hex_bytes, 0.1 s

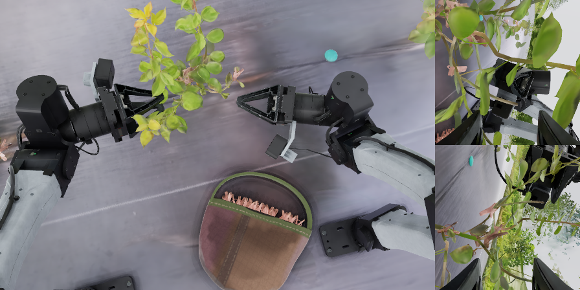R 54 671 191, -99 10 13, -12 -98 -15, 40. L -108 633 180, 92 19 34, 14 -97 18, 43. Camera 828, 0 99 16, 100 0 0

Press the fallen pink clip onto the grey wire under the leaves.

80080080080080080098280B80B7E97F180E81B8DA
